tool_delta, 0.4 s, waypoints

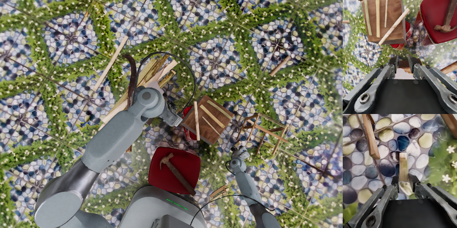R 542 1304 -192, 32 91 27, 66 0 -75, 25. L 16 777 45, 28 96 -7, -63 12 -77, 28. Camera 1317, 1 100 6, 100 -1 0

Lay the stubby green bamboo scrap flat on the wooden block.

R502501481500500500491 L500500500500500500501
